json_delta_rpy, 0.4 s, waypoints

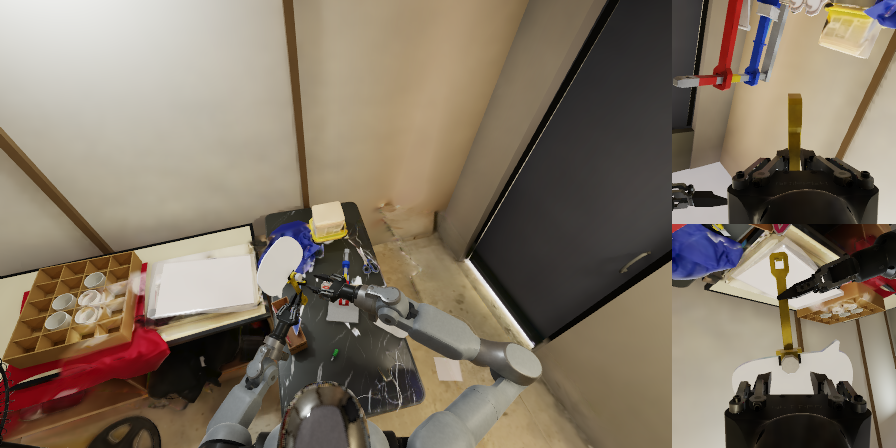R 489 57 496, 45 84 -29, -86 50 10, 47. L 518 115 366, 89 -38 23, 44 85 -30, 14. Camera -47 -12 1398, 66 -1 -75, -1 -100 1

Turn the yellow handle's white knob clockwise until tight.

{"right": {"position": {"x": 21.8, "y": 41.1, "z": -14.3}, "rotation": {"roll": -0.5, "pitch": -0.6, "yaw": 0.6}, "grip": 0.45}, "left": {"position": {"x": -0.3, "y": -0.1, "z": 0.1}, "rotation": {"roll": 0.0, "pitch": -0.1, "yaw": 0.0}, "grip": 0.00}}
